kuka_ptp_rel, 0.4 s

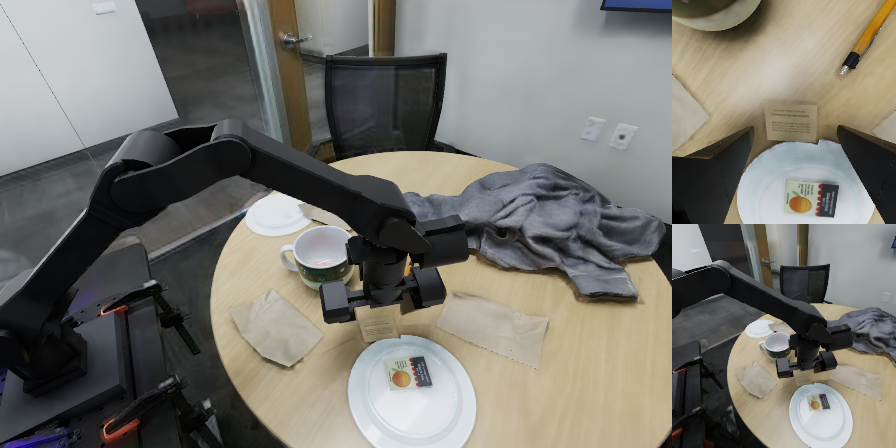R joints -21 143 107 -53 -10 -89, 446 -142 46, 7 16 -98, 93 -38 0, 76. Camera 239 -421 531, 35 69 -63, 86 -51 -8

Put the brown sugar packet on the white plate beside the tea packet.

PTP_REL {A1 0.00, A2 0.41, A3 -0.93, A4 1.30, A5 -0.11, A6 0.42}
GRIP(76.0)
